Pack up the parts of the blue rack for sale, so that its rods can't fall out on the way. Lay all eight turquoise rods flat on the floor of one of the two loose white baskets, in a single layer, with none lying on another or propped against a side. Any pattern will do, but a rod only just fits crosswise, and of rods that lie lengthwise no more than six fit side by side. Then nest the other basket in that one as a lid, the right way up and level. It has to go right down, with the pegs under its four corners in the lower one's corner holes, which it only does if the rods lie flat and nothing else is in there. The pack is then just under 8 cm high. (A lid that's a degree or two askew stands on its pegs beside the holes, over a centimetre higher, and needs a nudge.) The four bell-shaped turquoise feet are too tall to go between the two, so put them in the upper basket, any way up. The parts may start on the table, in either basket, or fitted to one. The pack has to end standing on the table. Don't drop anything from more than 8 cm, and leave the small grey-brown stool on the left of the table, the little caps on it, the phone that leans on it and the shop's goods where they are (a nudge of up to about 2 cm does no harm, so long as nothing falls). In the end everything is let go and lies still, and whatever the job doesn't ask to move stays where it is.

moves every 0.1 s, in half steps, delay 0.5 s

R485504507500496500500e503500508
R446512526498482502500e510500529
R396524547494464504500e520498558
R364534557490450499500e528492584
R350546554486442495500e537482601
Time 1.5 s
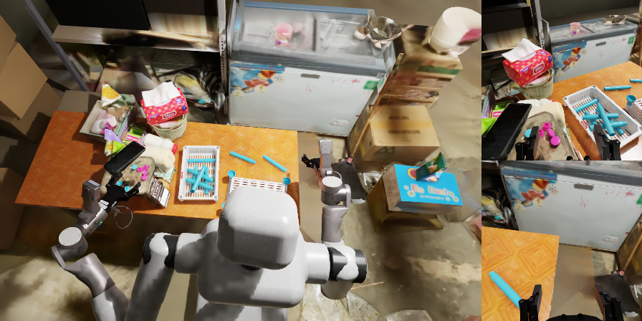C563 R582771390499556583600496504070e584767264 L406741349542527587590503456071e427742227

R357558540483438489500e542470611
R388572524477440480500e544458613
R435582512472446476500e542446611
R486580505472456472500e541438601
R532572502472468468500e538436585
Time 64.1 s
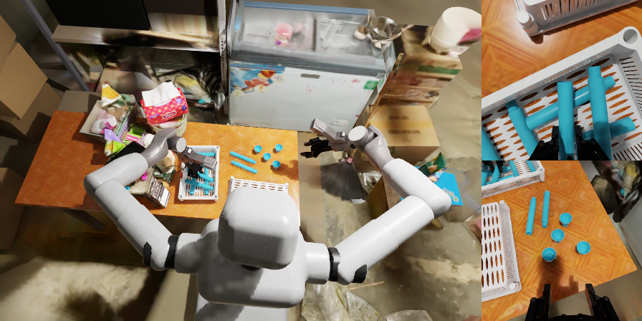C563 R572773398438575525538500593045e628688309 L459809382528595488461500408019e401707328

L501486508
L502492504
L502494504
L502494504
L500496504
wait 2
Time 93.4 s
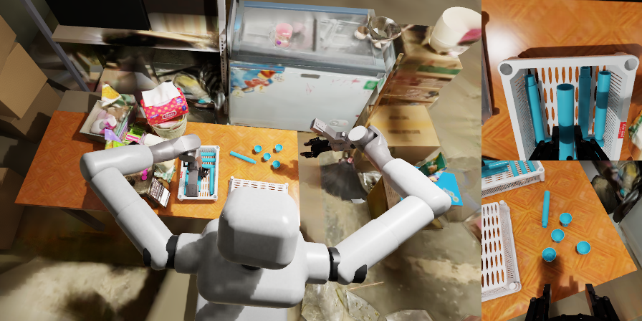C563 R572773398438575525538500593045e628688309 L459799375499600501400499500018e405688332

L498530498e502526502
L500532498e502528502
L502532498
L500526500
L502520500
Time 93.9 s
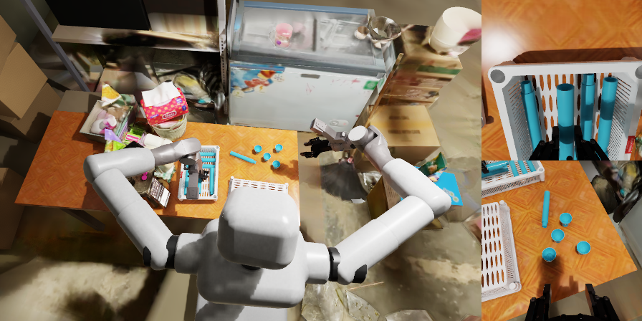C563 R572773398438575525538500593045e628688309 L459805375500600501400500500018e405693333

L500520500
L494514500
L488506499
L484502499
L482502499
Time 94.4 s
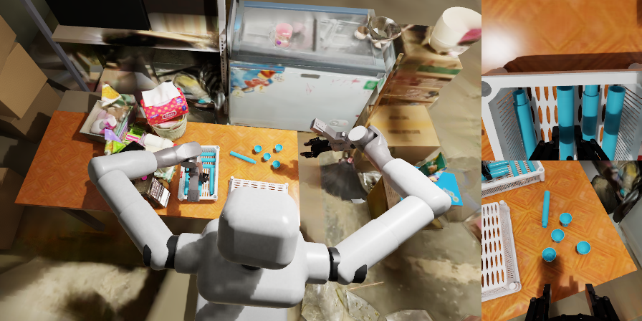C563 R572773398438575525538500593045e628688309 L458812374500600501400500500018e406697334

L488502501500500500514
L494500502500500500509
L498500502500500500505
hold
hold
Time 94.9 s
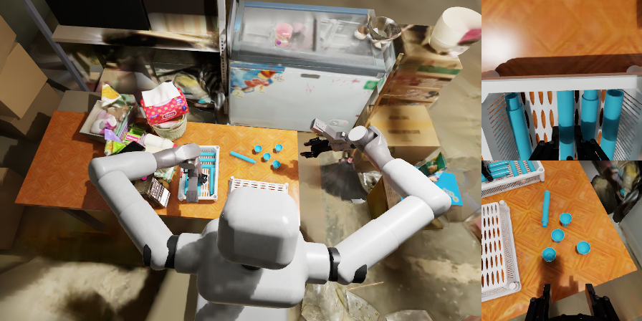C563 R572773398438575525538500593045e628688309 L456814374500600501400500500018e406698334

hold
L498490500
L498478500
L500478500
L504476500500500500514
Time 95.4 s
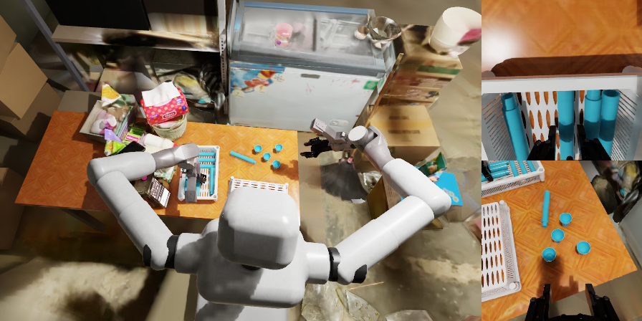C563 R572773398438575525538500593045e628688309 L456814374500600501400500500027e405698333

L504472498500500500514
L504468500500500500509
L504468502
L504468502e489494489
L504468502e487494487
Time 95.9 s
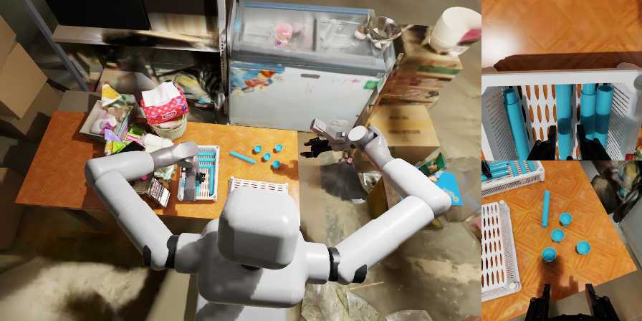C563 R572773398438575525538500593045e628688309 L455810374500600500400500500029e404696332

L506472500
L504482500
L504492500
hold
hold
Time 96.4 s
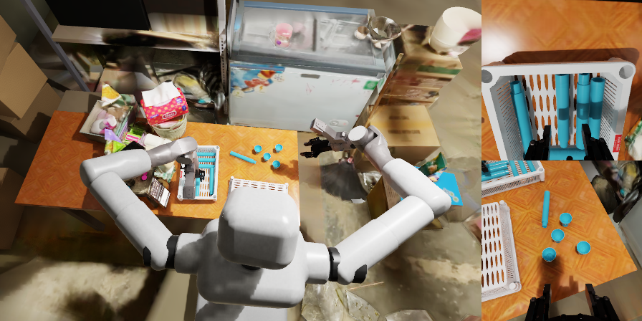C563 R572773398438575525538500593045e628688309 L455802374499600500400499500040e402694330

hold
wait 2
L505500508502498498500e502502502
L514500533508492499500e511506511
L527500566514482501500e526510526
L544500589516472501500e543518539
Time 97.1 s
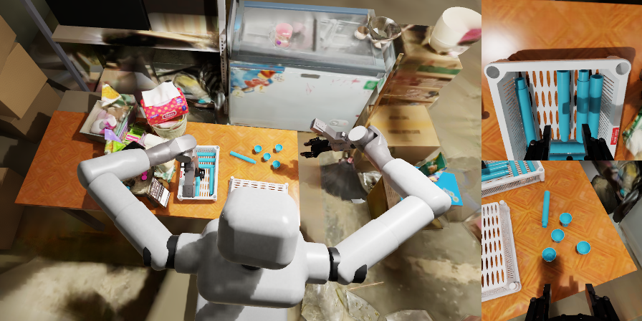C563 R572773398438575525538500593045e628688309 L455800374499600500400499500040e402693330

L561498604518464497500e557526546
L575500609520458495500e567532549
L587500604519452493500e577540547
L598504589513448489500e585546544
L604508567507444486500e590550538
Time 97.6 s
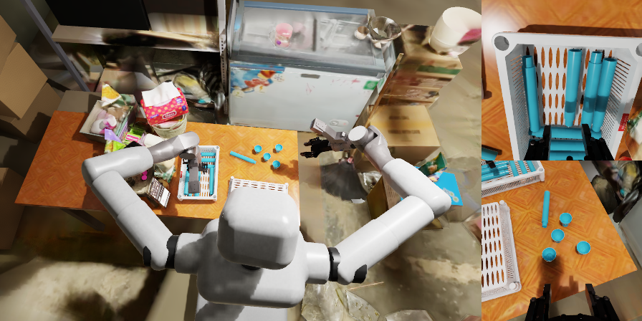C563 R572773398438575525538500593045e628688309 L460799386499600509401500487040e407695334

L603516543499442486500e592552530
L603524517493444483500e591554520
L594528497487446485500e583550512
L584530480483452487500e576546505
L572528473485460489500e564538500
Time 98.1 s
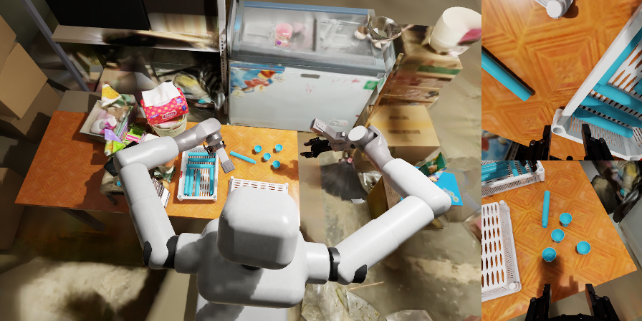C563 R572773398438575525538500593045e628688309 L479798410498598522414510449040e423703344

L554526472487470491500e548528497
L533518480490482495500e530518498
L513510491494492500500e514508499
L502504496
hold
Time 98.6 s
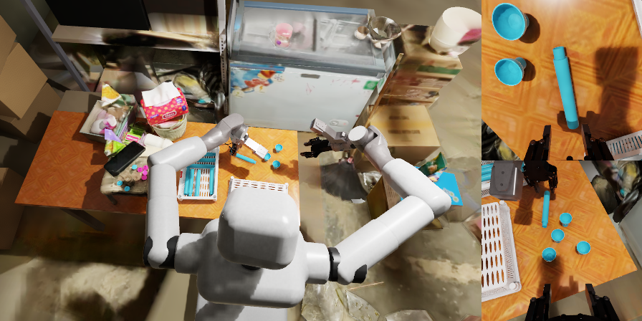C563 R572773398438575525538500593045e628688309 L504804411502599512453512413040e444714348

hold
hold
hold
hold
hold
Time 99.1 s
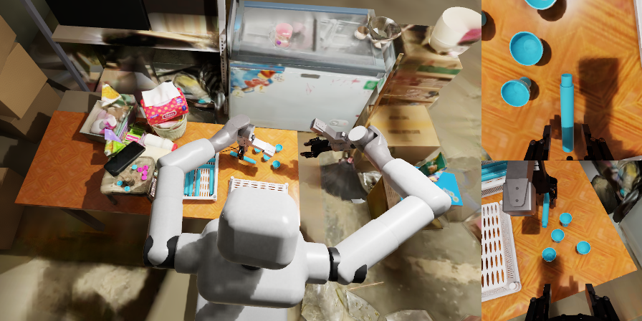C563 R572773398438575525538500593045e628688309 L508806409503600508460508409040e449717348

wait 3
L500510500500500500494
L502518502500500500494
L502524500
L500524500
L498526500
L498524500e512496501
L498514500e508490503
L494508506
L498508506
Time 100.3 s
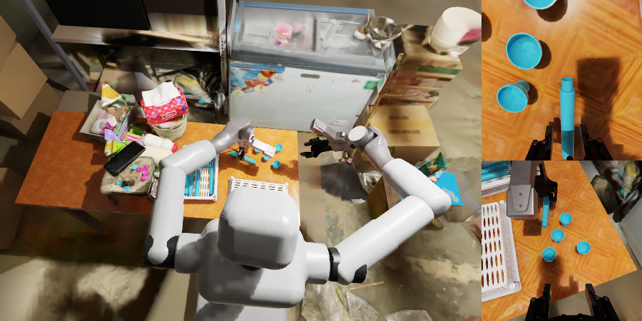C563 R572773398438575525538500593045e628688309 L509809409503600508461508408034e451719348

L500508502
L500506500500502500474
L500502500500502500474
L500502500500500500485
L500502500500500500491
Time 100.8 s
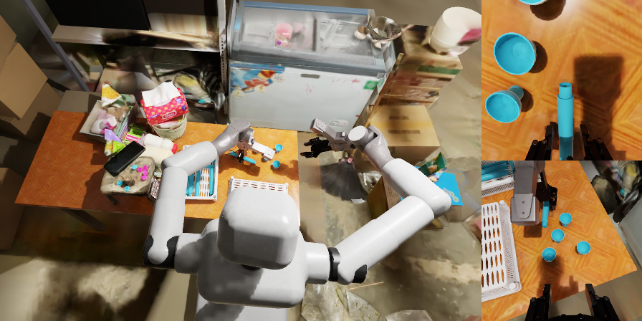C563 R572773398438575525538500593045e628688309 L509814409503600508461508408034e453719347

L500500500500502500491
L500500500500502500491
L500494500
L498486500
L498476502
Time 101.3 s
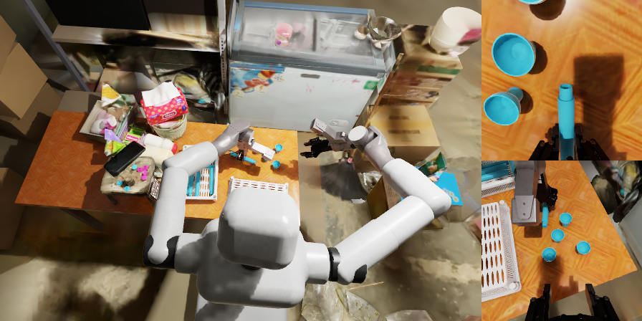C563 R572773398438575525538500593045e628688309 L509814409503600507460508409019e453719347

L498468506
L500464504
L500470504e495470508
L500482506e500476506
L493492510
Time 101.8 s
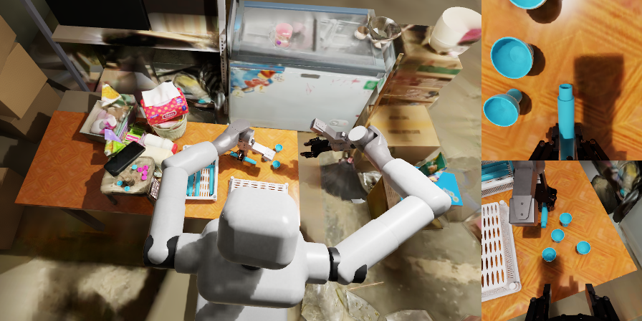C563 R572773398438575525538500593045e628688309 L509813408503600507459508409018e452718348

L498496504
L500496504
L500496504
L500496504
L500496502
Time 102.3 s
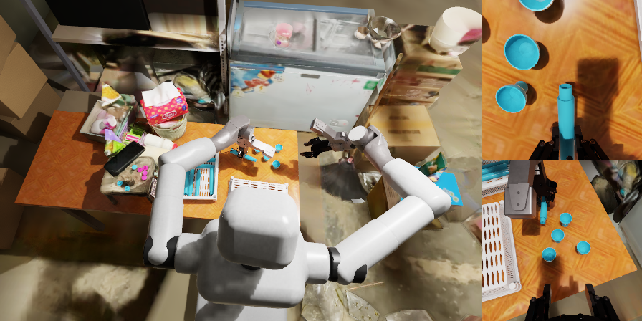C563 R572773398438575525538500593045e628688309 L509808408503600507460508409019e451714349

hold
hold
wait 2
L494498504502502502490e496496500
L481490509504512502490e484488503
L463480513508528505490e462478503
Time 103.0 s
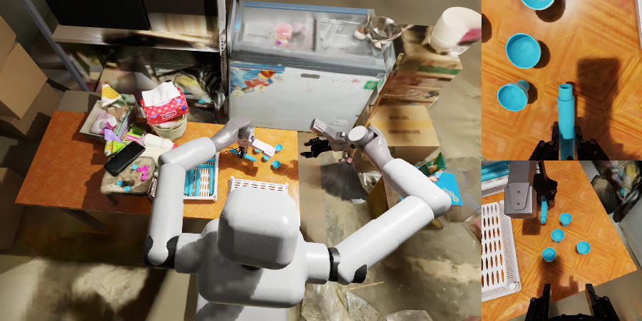C563 R572773398438575525538500593045e628688309 L509808409503600507459508409019e450713349

L443472514512540507490e442466502
L432468503511550509490e428456497
L419466486507556511490e418450490
L412466466503560510490e411446482
L408470445499562510490e408446474
L407476423493560512490e410448466
L412480408489556509490e417454458
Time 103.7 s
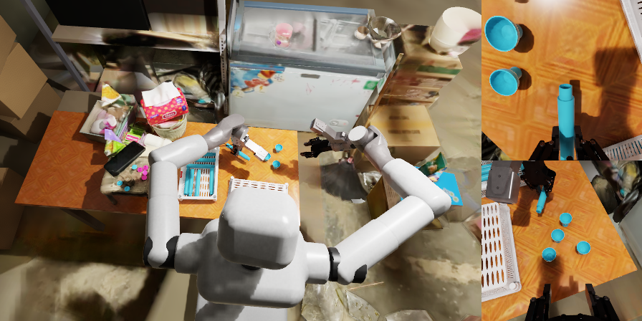C563 R572773398438575525538500593045e628688309 L500803411502599513439512421019e442709349

L423484398486552505490e423460455
L433486397486546505490e433468453
L446488408488538503490e445476458
L463490425488528501490e460484467
L477494454492516499490e477490480
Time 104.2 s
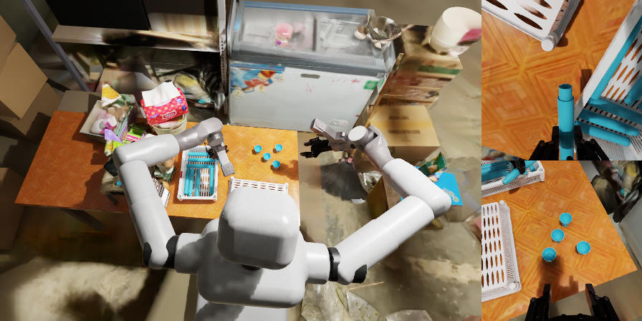C563 R572773398438575525538500593045e628688309 L478796398500599512406505465019e420696343

L491496483e491496491
L496498496
hold
hold
hold
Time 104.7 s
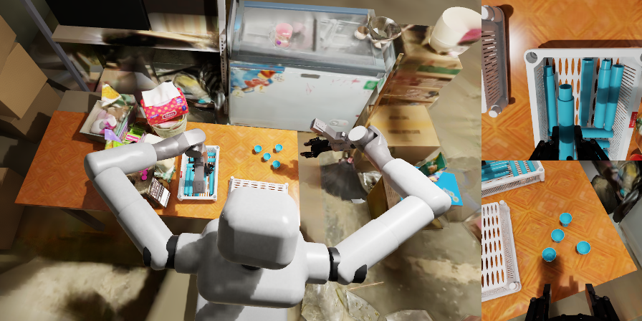C563 R572773398438575525538500593045e628688309 L465794376500600500400500499019e406690333

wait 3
L500512500
L500524500
L500532498
L498534496
L498526496
L498526496
L500530498
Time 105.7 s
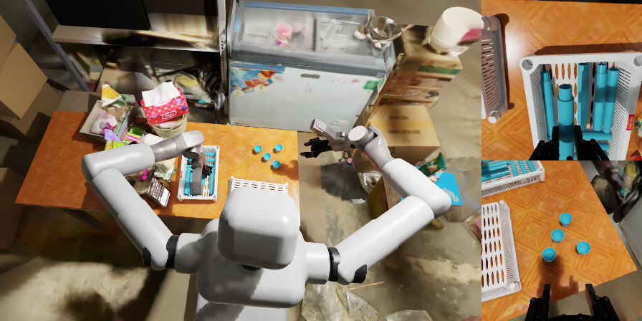C563 R572773398438575525538500593045e628688309 L464794375501600500400501501019e405689332

L498534496
L498534496
L498530498
L498532498
L500534498
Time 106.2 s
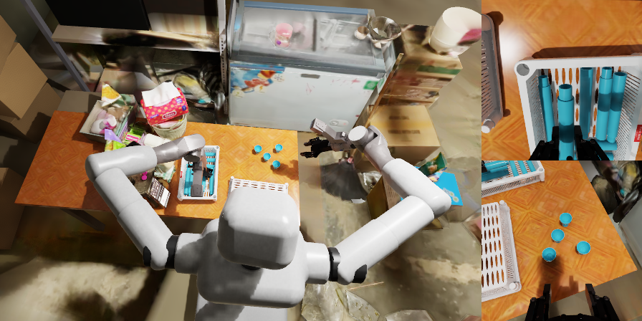C563 R572773398438575525538500593045e628688309 L464801375501600500400501501019e406693334

L498534496
L498526496
L498522498
L500522498
L498518498500500502514
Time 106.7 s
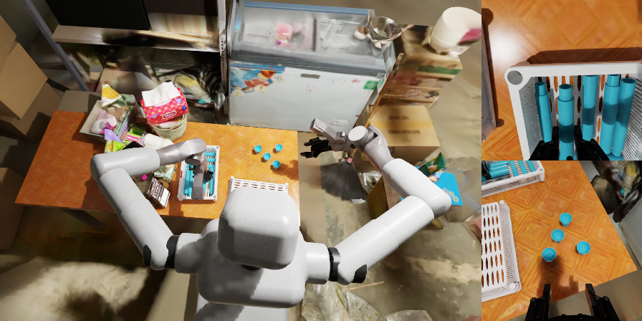C563 R572773398438575525538500593045e628688309 L464808375501600500400501501019e408696335

L498510496500500502507
L500504498
L500504498
L500504498
L500504496
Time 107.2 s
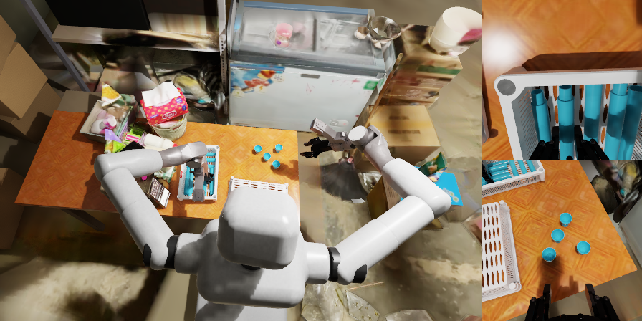C563 R572773398438575525538500593045e628688309 L464813375501600500400501501020e409698336

L498504498
L500492498
L500480500
L502470502500500500525
L500468504500500500525
L502466504500500498516
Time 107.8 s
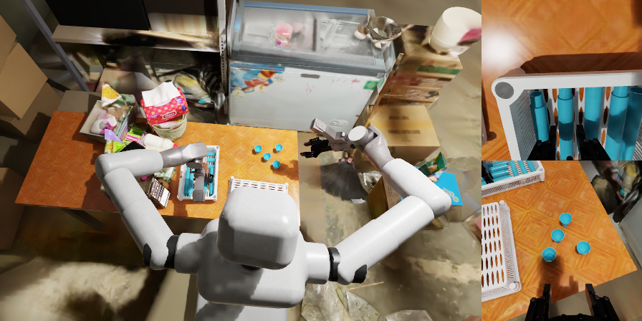C563 R572773398438575525538500593045e628688309 L464813374500600500400500501025e410698337

L502466504
L502466504
L502478502
L502490502
L502496502
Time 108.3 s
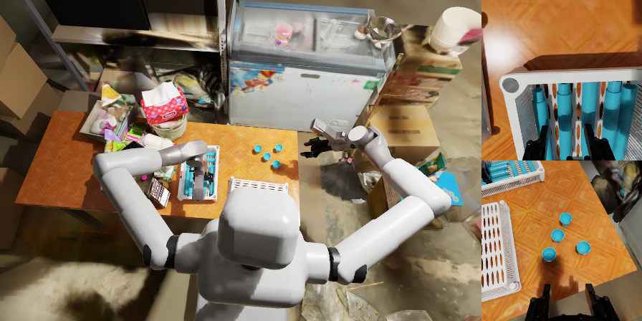C563 R572773398438575525538500593045e628688309 L463809374499600499400499501048e409696336

L500496502
L500496502
hold
hold
hold
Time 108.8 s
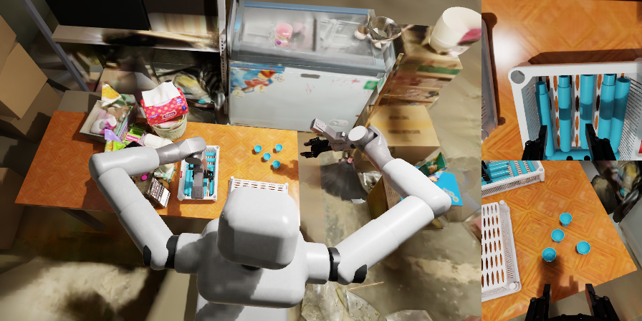C563 R572773398438575525538500593045e628688309 L464804374500600499400500501050e407694335

L502488500
L502476500502502498500
L502478502
L500478498507504492500
L502474496509508487500
L504472494509510483500
L506472496511512481500
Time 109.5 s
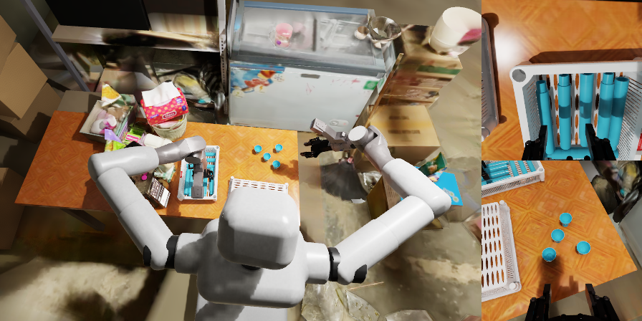C563 R572773398438575525538500593045e628688309 L464801374500600500400500501050e406693333

L504472494512512479500
L502478494509508483500
L502478494511510481500
L507474492514514477500
L503480492509508483500
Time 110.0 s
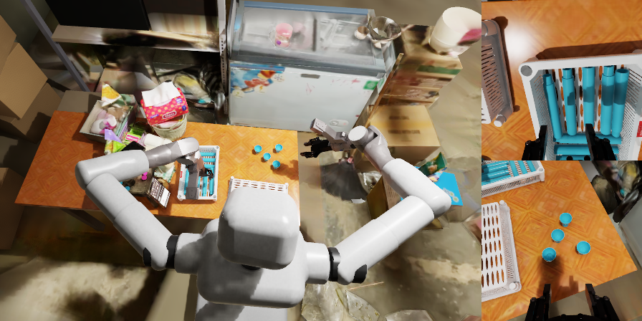C563 R572773398438575525538500593045e628688309 L465795374513599507401512510050e399692326

L504480494509508483500
L506474494513512479500
L501482492509508485500
L503484490507510482500
L507478490512514477500
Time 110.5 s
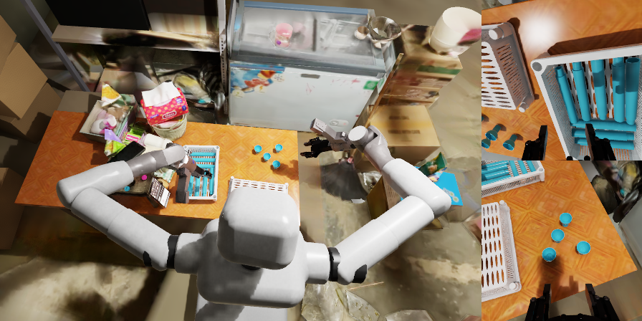C563 R572773398438575525538500593045e628688309 L466789372531594515406527521050e390693314

L499484492509508485500
L500484494509508485500
L507476492514512477500
L500484494509508483500
L498486494507508484500
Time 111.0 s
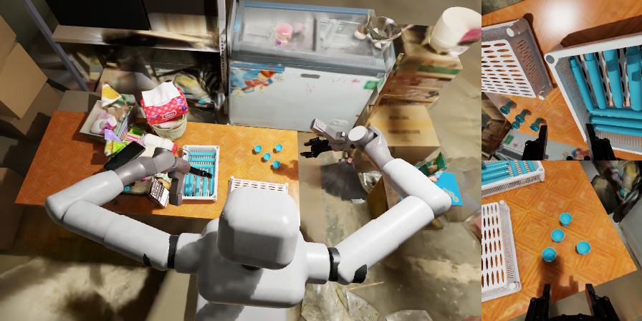C563 R572773398438575525538500593045e628688309 L468783371550585520416541536050e385695304

L502480494512512479500
L498488496509508485500
L496488494509508485500
L503480492512512479500
L496490494507508484500
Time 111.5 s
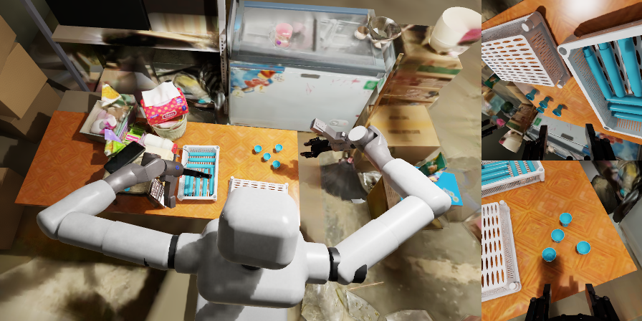C563 R572773398438575525538500593045e628688309 L469777369563574522426549546050e382697297

L498488494507508484500
L501480492512512479500
L498490494509508485500
L498490494509508485500
L503480490512514479500
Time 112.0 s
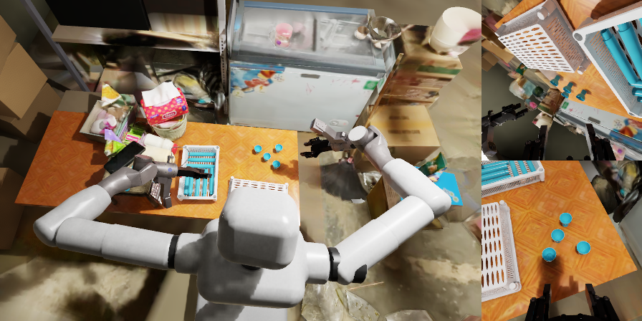C563 R572773398438575525538500593045e628688309 L470771368577560522441555559050e381698293

L498492494507510484500
L500492494509510485500
L503482490512512479500
L501490492507510484500
L501490492509510487500
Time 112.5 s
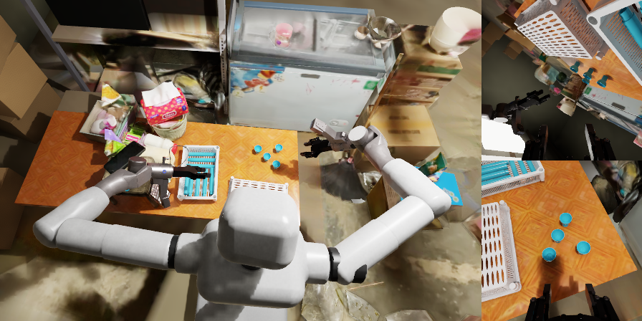C563 R572773398438575525538500593045e628688309 L472764366590541518459557571050e382698293

L505480490512512479500
L503490492507510484500
L501494492509510487500
L503480492513514479500
L502488494509510485500
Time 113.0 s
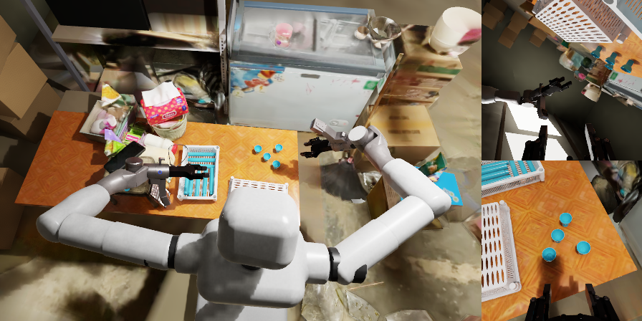C563 R572773398438575525538500593045e628688309 L472759365596525513476555580050e383699297

L502502498502504496500
L500504498
hold
hold
hold
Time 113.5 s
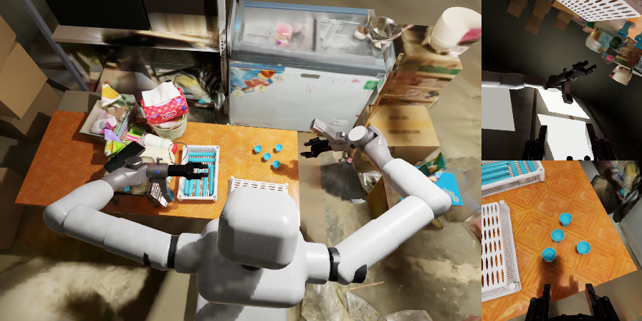C563 R572773398438575525538500593045e628688309 L473754363600507504493549587050e384700303

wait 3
R490506493498496498500e498500504
R461524477493484489500e485502521
R423548453486468477500e467504546
R389566428482454469500e447508567
R370574409481444461500e428514577
R363576396483438457500e412524584
R353568392491434457500e396532583
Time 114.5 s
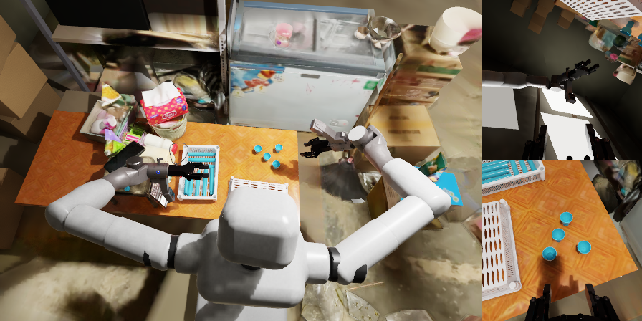C563 R570775396440577521534501594045e625689313 L473754363600507504493549587050e385700304

R351558391497434458500e385540574
R345540391504438464500e375548564
R339524395512444475500e376548548
R343508395515450485500e380548532
R352496402515458493500e390544518
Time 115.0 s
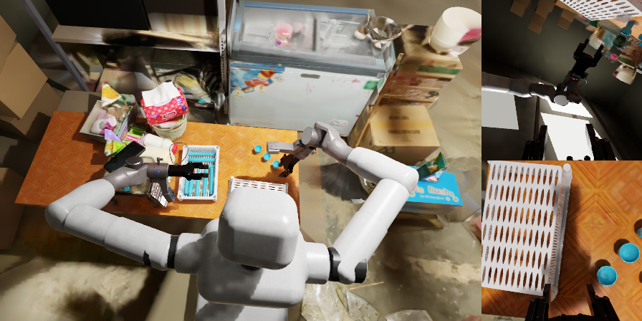C563 R542793375473596488489509599045e608693329 L473754363600507504493549587050e385700304

R372488413512468501500e407536510
R401486429510478505500e430528501
R441488454506488502500e458518499
R473494478502494502500e482508499
R492500493
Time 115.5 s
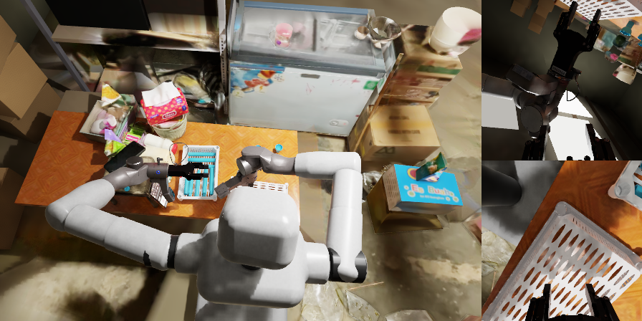C563 R509798353501600493450506587045e582702340 L473754363600507504493549587050e385700304

hold
hold
hold
hold
R500508498500500500495
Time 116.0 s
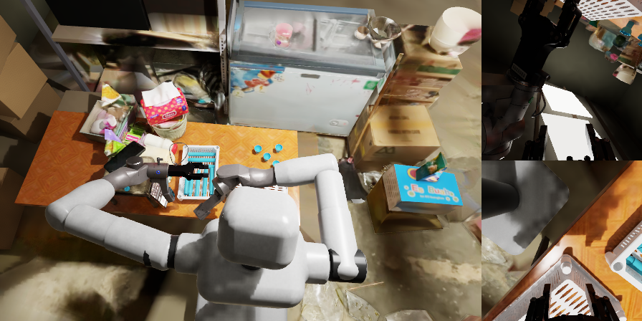C563 R491796342500600500439500579045e569708341 L473754363600507504493549587050e385700304

R498516498500500500495
R498538498
R496550500
R498542496
R500534498e488510497
R500530500e490510497
R502526500
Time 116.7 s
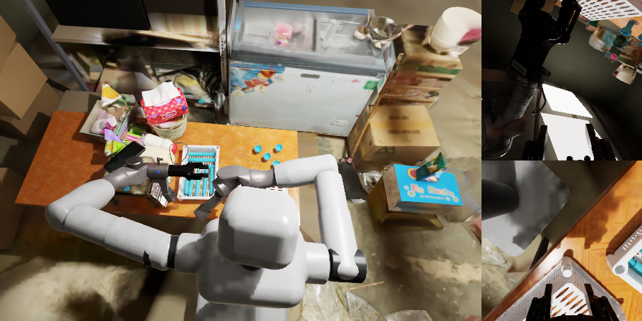C563 R491799342499600500439499579041e568709341 L473754363600507504493549587050e385700304

R498522498
R498520498
R498518500
R500514500
R500512500
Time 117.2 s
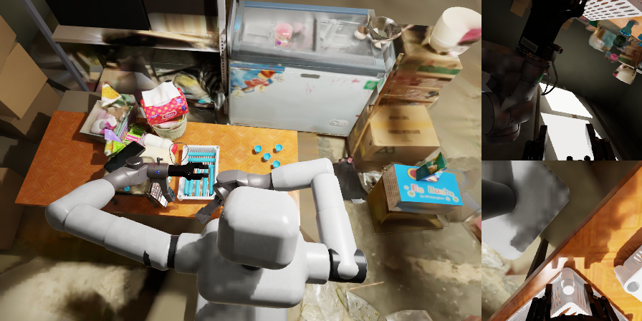C563 R491807341500600500439500579041e567714340 L473754363600507504493549587050e385700304

R500514500
R500512502
R498506500500498498460
R498502500500498500460e498510496
R498500500500500500473e502510496
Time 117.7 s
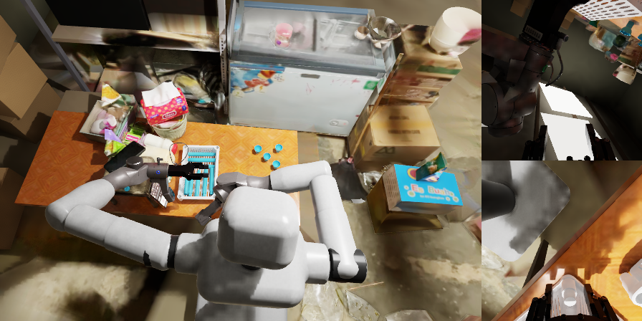C563 R491811341500600500439500579041e566716339 L473754363600507504493549587050e385700304

R500500500500502500480
R500500500500500500480
R500500502500500500480
hold
hold
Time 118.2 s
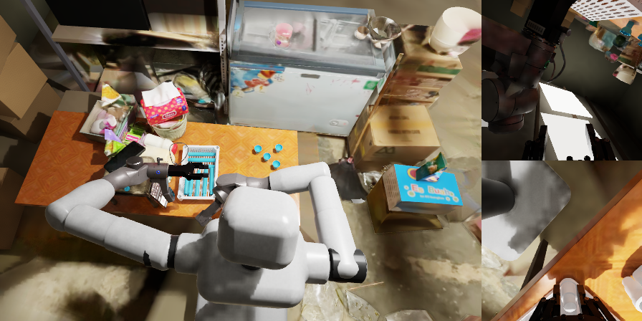C563 R491813341500600500438500578022e566718339 L473754363600507504493549587050e385700304

hold
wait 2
R500484500
R500468500
R500428506500502506490
R501400512499502510490
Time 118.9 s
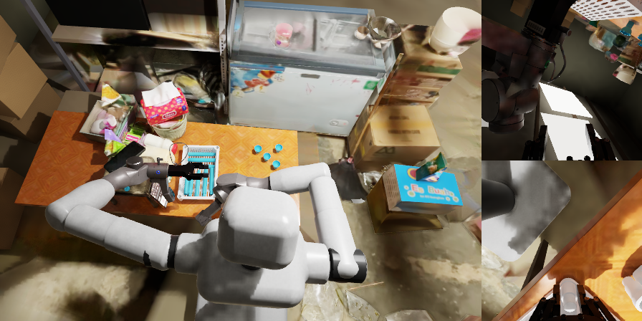C563 R491813341500600500438500579022e566718339 L473754363600507504493549587050e385700304

R502386528500504524490
R503386536502508534490
R509392541499510538490
R507398537497508538490
R511406539497510538490e592492470
R511412537497510540490
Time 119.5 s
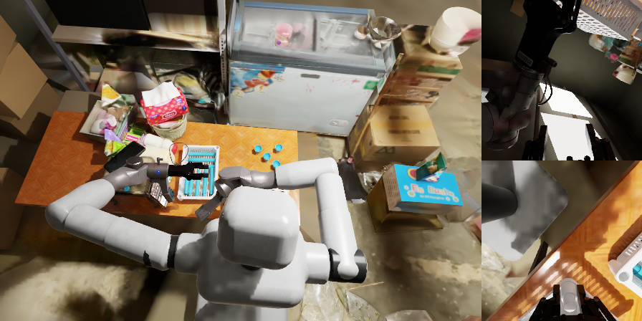C563 R490795343491600498439496579022e575711339 L473754363600507504493549587050e385700304

R514418535497510538490
R514422531495510538490
R516428529493510538490
R520434529493510538490
R522440526493510538490
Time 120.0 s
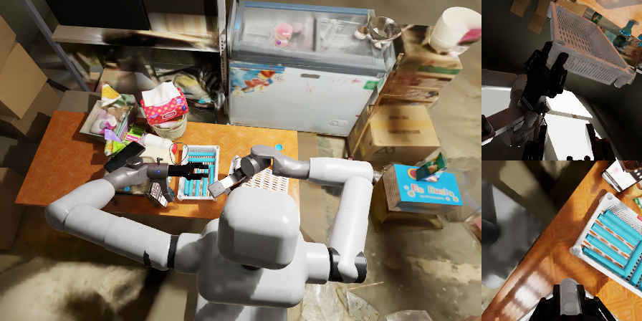C563 R492773351461592498449480584022e596709335 L473754363600507504493549587050e385700304

R524446524491510537490
R526452524489510537490
R528456528489512537490
R532462532490512535490
R534466534492510535490
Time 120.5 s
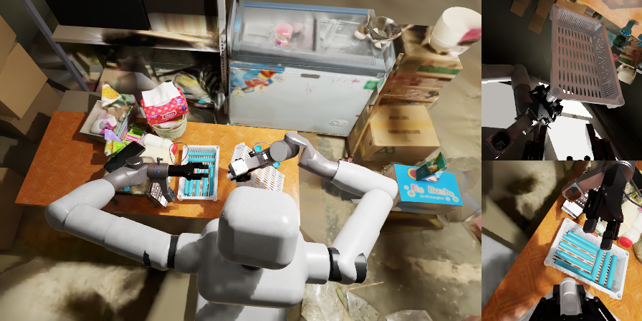C563 R495754359432573498465469588022e612713325 L473754363600507504493549587050e385700304

R533470538491512537490
R535474541491512537490
R535482539492510534490
R530486536494508528490
R524490530496508522490
